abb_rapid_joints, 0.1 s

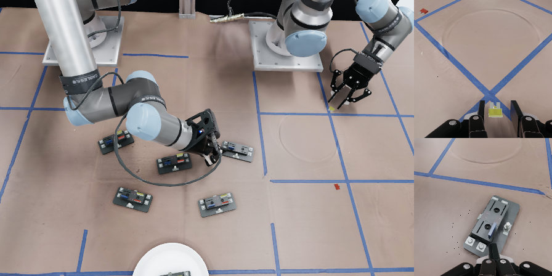R joints 108 -54 109 -151 -48 -82, 464 110 20, -15 67 -73, 98 21 0, 0. L joints -5 -87 -152 -63 58 140, 285 495 28, 49 -49 -72, -70 -71 1, 32. Camera 871 14 798, -50 6 -86, 2 100 6
T_ROB_R: MoveAbsJ [108.3,-54.3,109.3,-151.3,-47.9,-82.1], vmax, fine, tool0;
T_ROB_R: g_MoveTo 0.0;
T_ROB_L: MoveAbsJ [-4.7,-87.4,-151.7,-63.3,57.8,139.7], vmax, fine, tool0;
T_ROB_L: g_MoveTo 31.9;

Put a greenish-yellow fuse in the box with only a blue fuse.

T_ROB_R: g_MoveTo 0.4;
T_ROB_L: MoveAbsJ [2.3,-98.7,-148.0,-74.2,54.0,154.8], vmax, fine, tool0;
T_ROB_L: g_MoveTo 31.6;
